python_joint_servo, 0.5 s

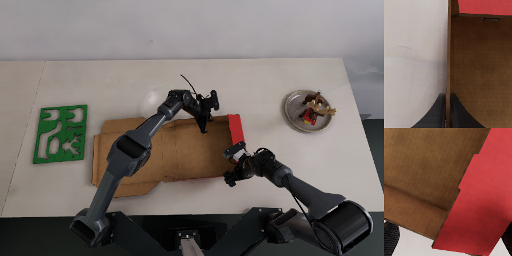R joints 20 82 -31 3 38 -3, 187 -194 53, 8 9 -99, 49 -87 -4, 100. L joints -35 147 -121 -34 56 66, 411 -96 37, 1 -52 -85, -100 -8 4, 3. Camera 7 -11 956, 37 -1 -93, -2 -100 0
right.servo_j([0.351, 1.432, -0.548, 0.056, 0.669, -0.056])
right.gripper.move(0.100)
left.servo_j([-0.616, 2.559, -2.115, -0.598, 0.983, 1.149])
left.gripper.move(0.003)

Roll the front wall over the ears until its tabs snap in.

right.servo_j([0.326, 1.409, -0.536, 0.070, 0.673, -0.130])
right.gripper.move(0.099)
left.servo_j([-0.628, 2.557, -2.103, -0.594, 0.973, 1.093])
left.gripper.move(0.000)
